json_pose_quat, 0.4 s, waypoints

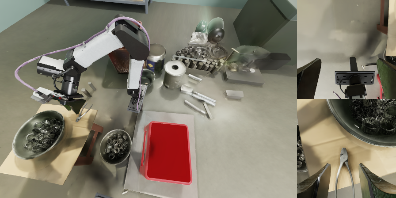R 250 -93 348, 11 81 -57, 99 -14 0, 42. L 270 351 510, 46 -1 -89, 0 -100 1, 87. Camera -150 0 811, 11 -46 -88, -97 -24 0
{"right": {"position": [0.250, -0.093, 0.348], "rotation": [0.303, -0.671, -0.581, -0.348], "gripper": 0.042}, "left": {"position": [0.270, 0.351, 0.510], "rotation": [0.003, 0.971, 0.003, 0.238], "gripper": 0.087}}

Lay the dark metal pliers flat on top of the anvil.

{"right": {"position": [0.256, -0.087, 0.342], "rotation": [0.300, -0.670, -0.580, -0.353]}}
